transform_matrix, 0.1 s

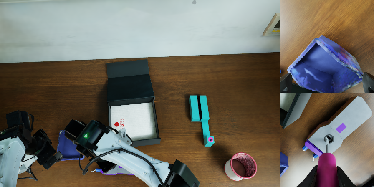R 239 111 129, -3 -2 -100, -79 -61 3, 21. L 289 315 95, 14 -18 -97, 75 66 -1, 78. Camera 60 -7 941, 47 0 -88, -3 -100 -1
right matrix: 0.612 -0.790 -0.028 0.239 -0.791 -0.612 -0.020 0.111 -0.001 0.034 -0.999 0.129; gripper: 0.021
left matrix: -0.646 0.750 0.144 0.289 0.728 0.661 -0.182 0.315 -0.232 -0.013 -0.973 0.095; gripper: 0.078

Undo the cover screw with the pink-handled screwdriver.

right matrix: 0.619 -0.785 -0.018 0.236 -0.785 -0.619 -0.019 0.108 0.004 0.026 -1.000 0.126; gripper: 0.007
left matrix: -0.646 0.749 0.144 0.288 0.727 0.662 -0.182 0.315 -0.232 -0.013 -0.973 0.095
